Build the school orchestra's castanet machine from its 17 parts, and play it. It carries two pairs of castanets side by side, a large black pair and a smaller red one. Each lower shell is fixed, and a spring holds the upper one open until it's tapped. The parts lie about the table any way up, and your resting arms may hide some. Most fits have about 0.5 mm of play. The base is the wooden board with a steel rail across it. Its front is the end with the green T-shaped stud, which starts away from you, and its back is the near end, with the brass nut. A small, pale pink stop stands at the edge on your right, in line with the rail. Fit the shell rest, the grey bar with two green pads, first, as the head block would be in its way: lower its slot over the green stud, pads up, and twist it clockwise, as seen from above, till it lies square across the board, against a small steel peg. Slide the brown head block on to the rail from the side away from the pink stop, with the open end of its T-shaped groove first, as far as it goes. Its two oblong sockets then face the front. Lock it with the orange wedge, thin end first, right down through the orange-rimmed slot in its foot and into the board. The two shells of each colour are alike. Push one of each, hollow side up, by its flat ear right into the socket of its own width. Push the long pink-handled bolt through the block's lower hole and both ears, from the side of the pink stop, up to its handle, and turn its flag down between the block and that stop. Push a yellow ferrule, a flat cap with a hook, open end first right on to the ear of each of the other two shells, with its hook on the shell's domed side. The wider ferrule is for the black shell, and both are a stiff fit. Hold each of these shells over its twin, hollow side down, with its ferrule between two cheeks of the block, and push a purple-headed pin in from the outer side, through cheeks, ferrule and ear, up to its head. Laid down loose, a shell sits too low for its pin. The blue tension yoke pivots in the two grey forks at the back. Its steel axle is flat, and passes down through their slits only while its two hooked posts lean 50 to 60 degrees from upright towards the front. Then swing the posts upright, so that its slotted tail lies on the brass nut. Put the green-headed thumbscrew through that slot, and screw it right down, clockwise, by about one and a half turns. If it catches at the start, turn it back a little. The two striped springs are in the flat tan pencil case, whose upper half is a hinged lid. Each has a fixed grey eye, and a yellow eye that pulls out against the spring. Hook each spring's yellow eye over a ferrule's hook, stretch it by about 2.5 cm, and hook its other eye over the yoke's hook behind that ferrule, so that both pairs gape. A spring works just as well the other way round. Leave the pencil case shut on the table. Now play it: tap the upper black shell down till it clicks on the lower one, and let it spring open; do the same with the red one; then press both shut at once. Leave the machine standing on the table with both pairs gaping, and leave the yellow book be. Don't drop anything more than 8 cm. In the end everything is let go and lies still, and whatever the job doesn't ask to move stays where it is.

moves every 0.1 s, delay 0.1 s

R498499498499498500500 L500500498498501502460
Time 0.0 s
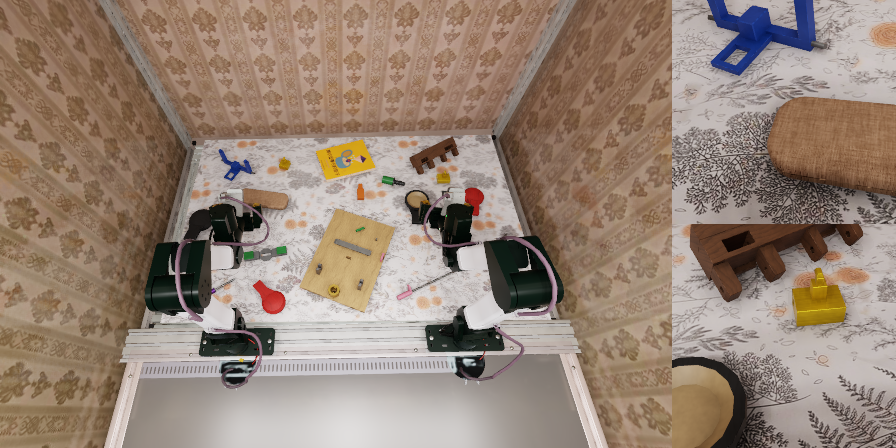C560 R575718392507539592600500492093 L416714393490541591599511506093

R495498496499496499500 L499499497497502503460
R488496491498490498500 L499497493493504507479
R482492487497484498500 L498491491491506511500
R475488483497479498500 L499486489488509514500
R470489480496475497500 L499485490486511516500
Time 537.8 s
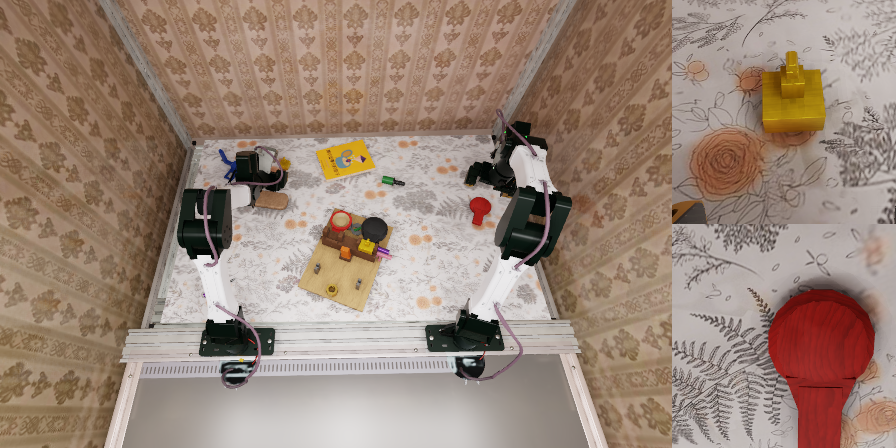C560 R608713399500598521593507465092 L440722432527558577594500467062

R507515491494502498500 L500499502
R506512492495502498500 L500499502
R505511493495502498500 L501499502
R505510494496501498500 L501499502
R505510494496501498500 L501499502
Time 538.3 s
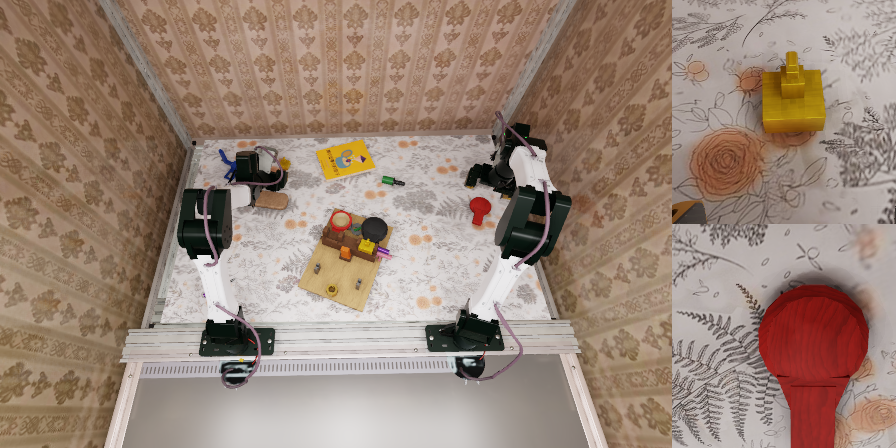C560 R609714398501598520593506464092 L441722432527558577594500467062

R505510494496501498500 L501499502
R504510493496501498500 L501499502
R504510493496501499500
R504509493496501499500
R505508494496501498500
R504508494496501498500
R504508494496501499500
R504508494496501499500
R504508494496501499500
R504508494496501499500
R504508494496501499500
R504507494496501499500
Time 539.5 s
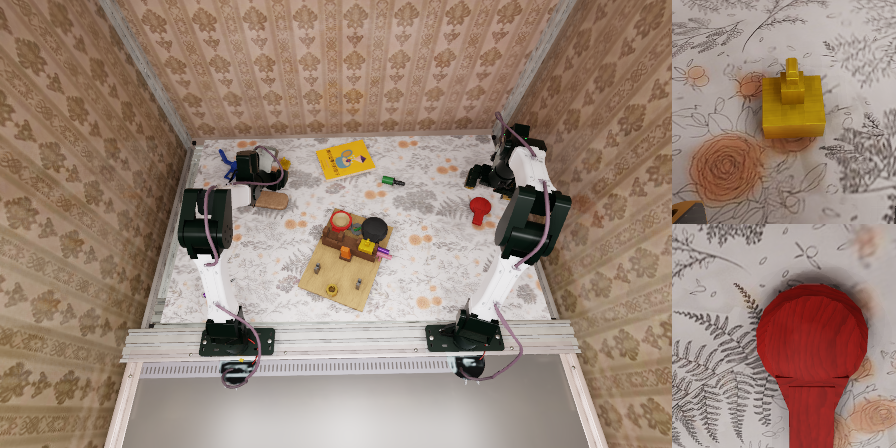C560 R609715398501598519593506464092 L441722433527557577594500467062

R503506495497501499500
R502504496
R501503496
R500503496
R500503496
R500502496
R500502497
R500502497
R500502497
R500502497
R500502497
R501506498
R502509499
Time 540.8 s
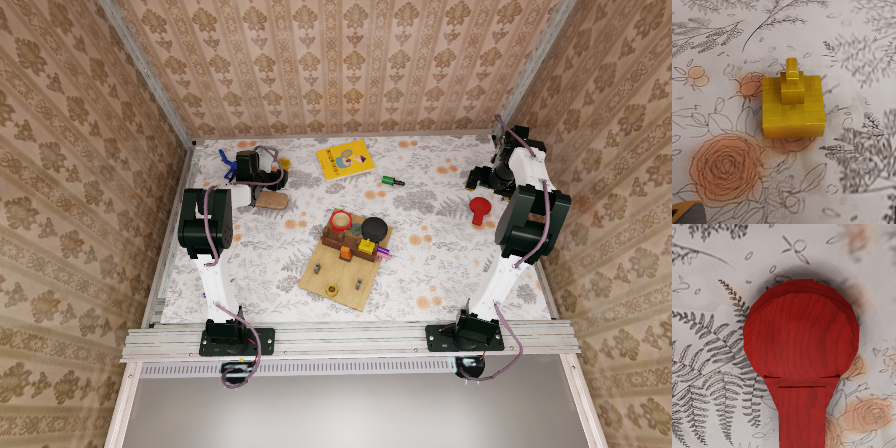C560 R610716397502599517593504463092 L441722433527557577594500467062

R505519502499501499500
R507527506
R508532509
R508531510501501498500
R507523511
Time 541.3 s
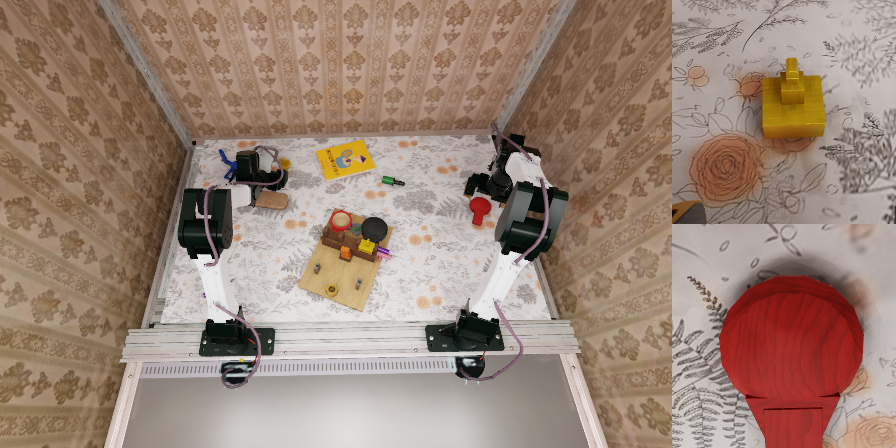C560 R611726396502599513593503462092 L441722433527557577594500467062

R506517511503500498500
R505513510503500499500
R504512509
R503509507
R502508505
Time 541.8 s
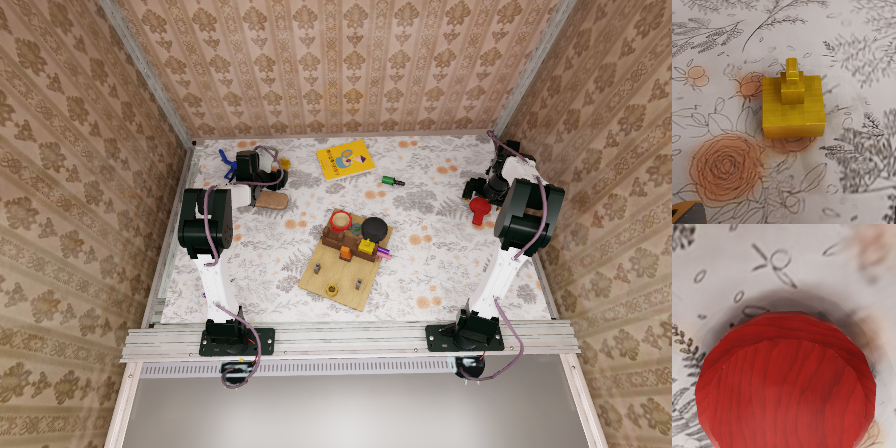C560 R612733398503599513592502462092 L441722433527557577594500467062

R501508505
R501508504
R501509504
R501509504
R501508505
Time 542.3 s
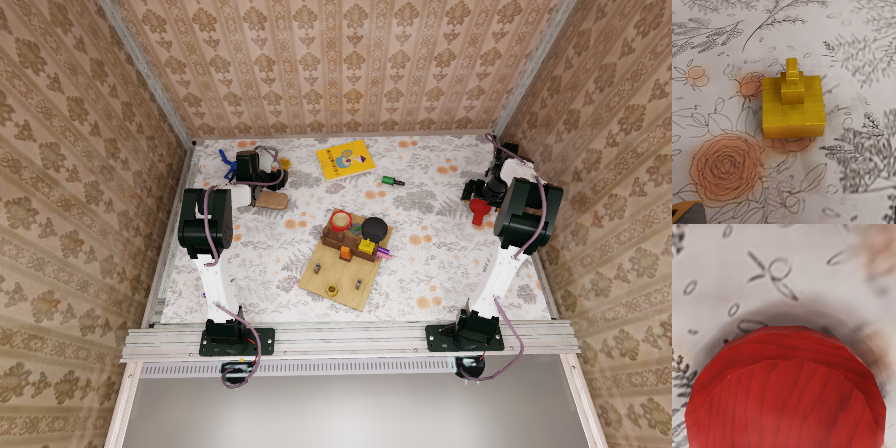C560 R613735399503599514592502462092 L441722433527557577594500467062

R501506504
R501504504
R501502503
R501502503
R501502503
